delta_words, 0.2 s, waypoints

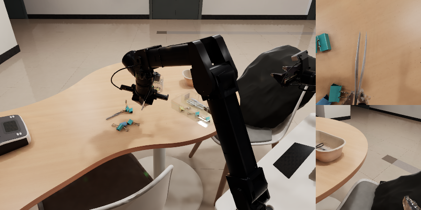R 525 433 952, -59 13 80, 80 -6 60, 88. L -53 485 769, -6 91 41, 97 16 -20, 5. Camera 565, 0 53 85, 100 0 0

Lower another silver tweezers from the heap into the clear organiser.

R right 0 tipaway 0 L right 28 up 5 away 7 ccw 8 tipright 1 close 5
